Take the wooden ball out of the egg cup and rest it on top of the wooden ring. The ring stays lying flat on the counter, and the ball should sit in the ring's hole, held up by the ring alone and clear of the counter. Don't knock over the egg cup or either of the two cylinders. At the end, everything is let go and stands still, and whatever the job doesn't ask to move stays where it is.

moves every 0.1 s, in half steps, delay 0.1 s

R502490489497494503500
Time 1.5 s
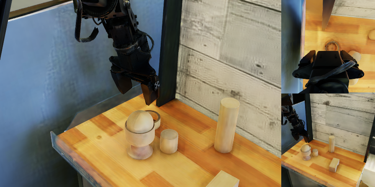C534 R502590385522597511427509568056

R505488473491488505500
R505480465489480510500
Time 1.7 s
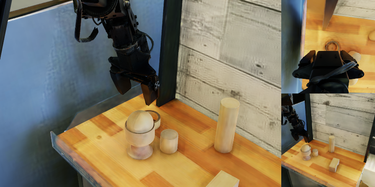C534 R501590384520598510423509563056

R506470458489476512500
R510468454489476512500
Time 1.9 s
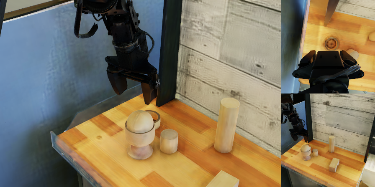C534 R501587381515599509416507554056

R507468453489474510500
R504472452487474511500
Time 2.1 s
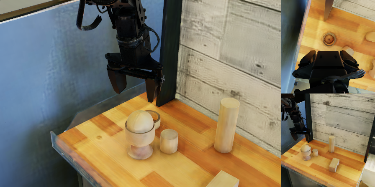C534 R501584377510599507411506545056

R504474452488474513500
R504484452489476512500
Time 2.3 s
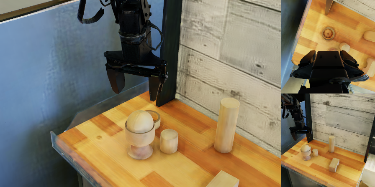C534 R501581373505600505406503535056

R505492454489480510500
R505496460490486508500
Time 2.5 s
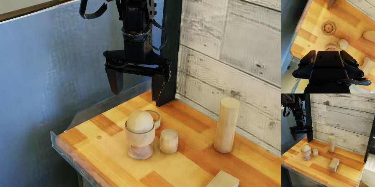C534 R502580368501600502403501525056

R503508473495494504500
R502518480
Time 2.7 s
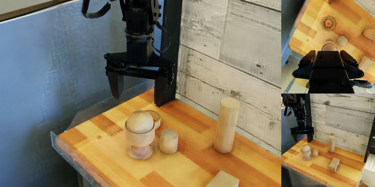C534 R502580367500600501403500524056

R499522485
R501520491
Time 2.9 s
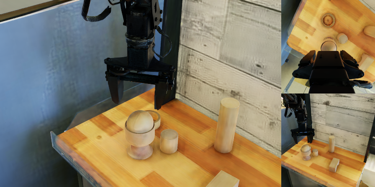C534 R502581366500600501403500524056

R501520491
R501518491
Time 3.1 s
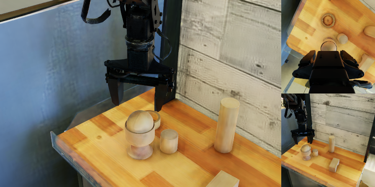C534 R502582366500600501403500524056

R497512492
R495506498
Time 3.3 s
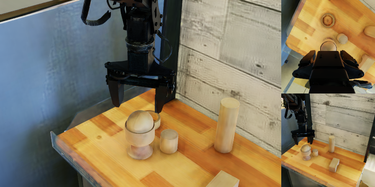C534 R502582366500600501403500524056

R497504497
R498506494
R498506494
R499504496
R498506494
R496506495
R498506494
R499506496
R498506494
R499506496
R498506494
R498506494
R499504496
R499506496
R498506494
R498506494
R499506496
R498506494
R498506494
R498506494
R499506496
R499506496
R498506494
R498506494
R499504496
R499524490
R500536487
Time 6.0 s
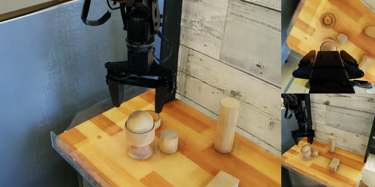C534 R502582366501600502403500524056

R501538485
R499532485
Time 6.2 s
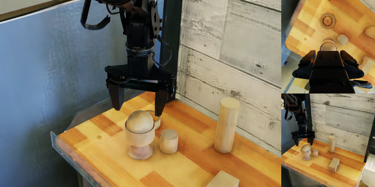C534 R502585365501600503403500524056

R500530487
R501526491
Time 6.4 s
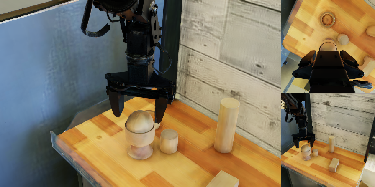C534 R502587365501600503403500524056

R501526491
R499522492
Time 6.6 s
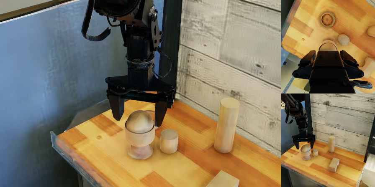C534 R502588365501600503403500524056

R499508496
R498498501
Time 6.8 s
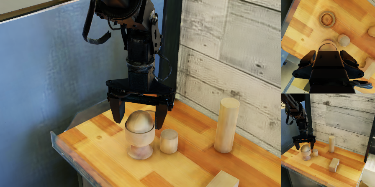C534 R502589365501600502403500524056

hold
R499502496
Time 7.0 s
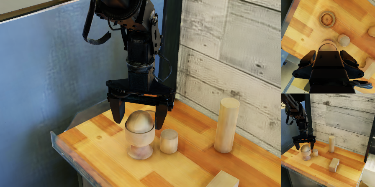C534 R502589365501600503403500524056

R498506494
R497506492
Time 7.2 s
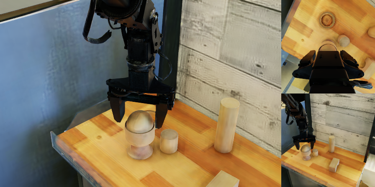C534 R502589365501600503403500524056

R497506492
R497506492
R497506492
R497506492
R497506492
R497506492
R497506492
R497506492
R497506492
R497506492
R497506492
R497506492
R497506492
R497506492
R497506492
R497506492
R497506492
R497506492
R497506492
R497506492
R497506492
R497506492496500499471
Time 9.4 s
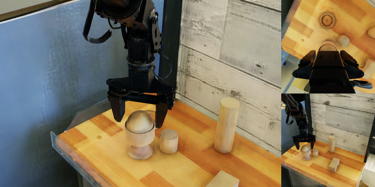C534 R502589365501600503403500524056

R497506492496500499471
R497506492496500501483
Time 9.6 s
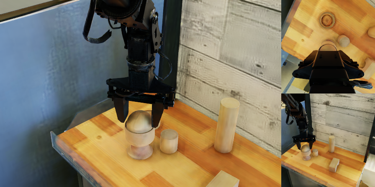C534 R502589365501600503403500524038

R497506492496500501490
R497506492496500499490
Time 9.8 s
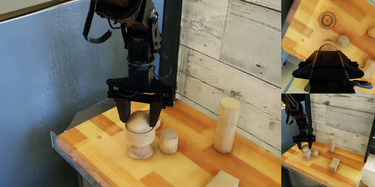C534 R502589365501600503403500524038

R497506492496500499490
R497506492
R498506494
R498506494
R497506492
R497506492
R497506492
R497506492
R497506492
R498506494
R498506494
R498504494
R497504492
R498504494
R498504494
R498504494
R498504494
R498504494
R498504494
R501502496
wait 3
R500472500
R501440502
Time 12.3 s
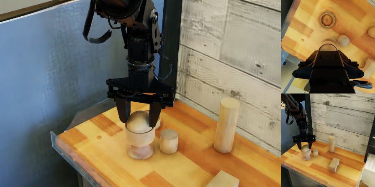C534 R502588364500600500403500524038

R502442525504500499490
R506450553512500498490
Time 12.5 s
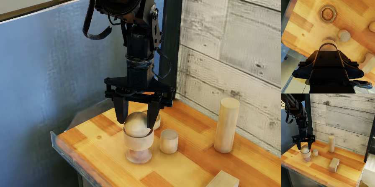C534 R502582366500600500403500524038

R504476566514500497490
R505498568512500498490
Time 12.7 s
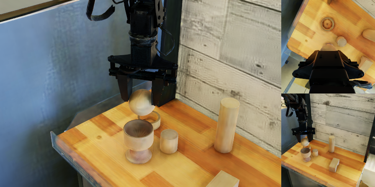C534 R504578372502600506403500524038

R502510542
R499528528504498499490
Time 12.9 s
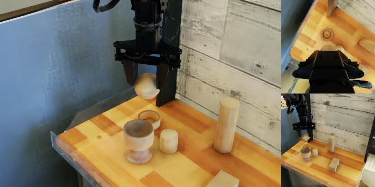C534 R505579376502600508403500524038

R499534528506498498490
R502532531508500499490
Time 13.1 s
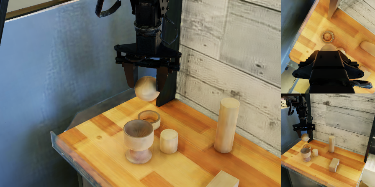C534 R505582378502600508403500524038

R501526527508500499490
R498522520506500498490
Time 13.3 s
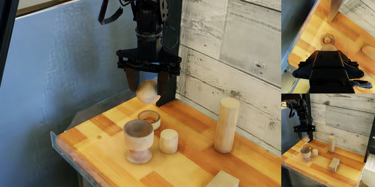C534 R506584380503600509403500524038

R497518516
R497516516
